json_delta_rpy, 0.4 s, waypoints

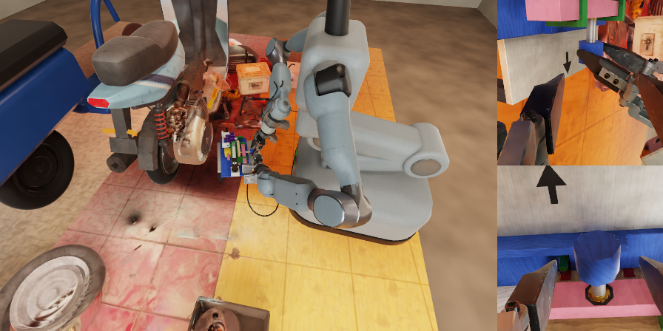R 272 -20 162, 41 13 -90, -33 94 -1, 57. L 238 76 211, 38 -80 -47, 16 -44 88, 48. Camera 63 880 1126, 16 -63 -76, -97 -25 0

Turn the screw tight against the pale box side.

{"right": {"position": {"x": -4.2, "y": -1.5, "z": -4.6}, "rotation": {"roll": 0.4, "pitch": 0.2, "yaw": 0.5}, "grip": 0.15}, "left": {"position": {"x": -0.3, "y": 0.0, "z": -0.2}, "rotation": {"roll": 0.1, "pitch": 0.0, "yaw": 0.0}}}
